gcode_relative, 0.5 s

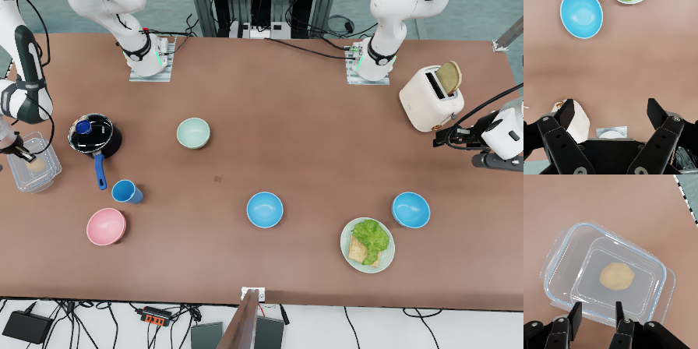R 523 -823 164, -2 -36 -93, -51 -80 32, 41. L 565 525 399, -17 -6 -98, -5 -100 7, 89. Camera 868 35 1036, -32 -1 -95, -2 100 0

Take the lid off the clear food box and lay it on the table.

T1 G91 G1 X24.3 Y34.6 Z-15.2 A-15.7 B10.7 C4.8 S40.0
